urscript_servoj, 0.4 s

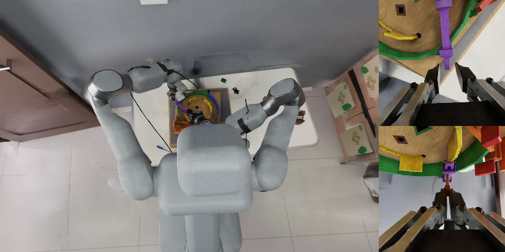R joints 24 61 -105 124 -92 -21 -59, 416 46 195, 70 50 -52, -58 81 -1, 8. L joints -44 -68 101 -86 -18 -1 58, 501 111 181, 4 3 -100, -59 81 0, 26. Camera -43 50 1316, 31 -1 -95, -5 -100 0
servoj([0.4220, 1.0689, -1.8407, 2.1646, -1.5983, -0.3592, -1.0241]) # right
rq_move(236) # right
servoj([-0.7758, -1.1868, 1.7681, -1.5033, -0.3136, -0.0097, 1.0067]) # left
rq_move(190) # left

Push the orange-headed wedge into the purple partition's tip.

servoj([0.3936, 1.0763, -1.8404, 2.1483, -1.6179, -0.3564, -1.0280]) # right
rq_move(255) # right
rq_move(188) # left
